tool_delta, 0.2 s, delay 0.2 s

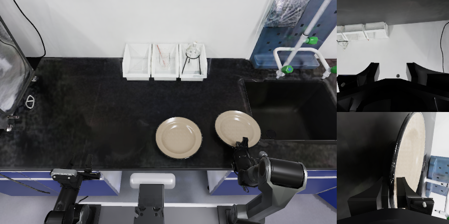R 333 870 391, 15 54 83, 10 -84 53, 10. L -323 740 284, 3 15 99, -100 -8 4, 45. Camera 927, 1 83 56, 100 -1 0

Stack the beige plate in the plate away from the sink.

R528541456477510495490 L452438528531514438498
